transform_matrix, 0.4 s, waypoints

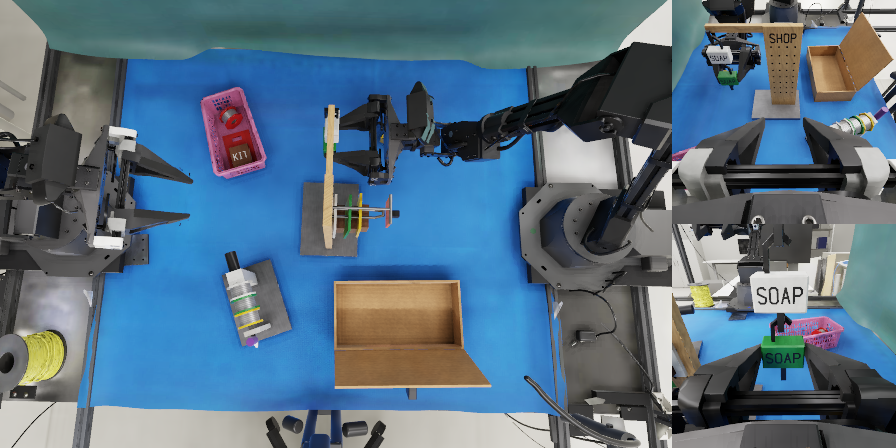R 137 -9 128, -3 100 3, 100 3 0, 43. L 0 196 250, -1 -90 -44, -100 0 0, 42. Camera -132 -15 771, 19 0 -98, 2 -100 1
right matrix: 0.002 1.000 -0.027 0.137 -0.025 0.027 0.999 -0.009 1.000 -0.001 0.025 0.128; gripper: 0.043
left matrix: 0.003 -1.000 -0.006 0.000 -0.435 0.004 -0.900 0.196 0.900 0.005 -0.435 0.250; gripper: 0.042

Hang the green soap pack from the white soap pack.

right matrix: 0.004 1.000 -0.026 0.136 -0.021 0.026 0.999 -0.010 1.000 -0.003 0.021 0.126; gripper: 0.060
left matrix: 0.003 -1.000 -0.006 0.000 -0.436 0.004 -0.900 0.196 0.900 0.005 -0.436 0.249
